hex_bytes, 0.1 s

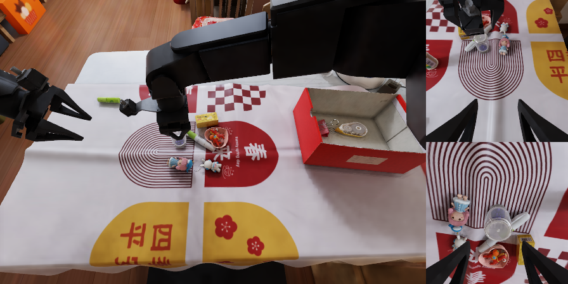R -88 404 275, 0 100 -1, -17 1 99, 63. L -282 339 229, 71 70 -1, -1 -1 -100, 50. Base. Camera 500, 1 87 49, 100 -1 0

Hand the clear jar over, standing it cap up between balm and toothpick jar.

81180B7FD8008008005BE7FF8007FB8098037FB7E8800800800
